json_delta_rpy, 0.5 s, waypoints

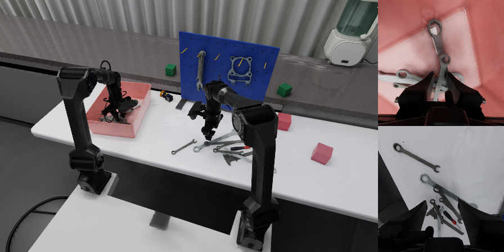R 321 -74 89, 3 -1 -100, 99 -12 4, 69. L 325 387 35, -6 2 -100, -95 32 6, 29. Camera -303 -180 765, 66 22 -72, 32 -95 0

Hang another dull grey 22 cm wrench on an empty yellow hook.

{"right": {"position": {"x": 10.1, "y": -32.7, "z": 11.1}, "rotation": {"roll": 0.7, "pitch": 1.7, "yaw": 32.9}, "grip": 0.70}, "left": {"grip": 0.27}}
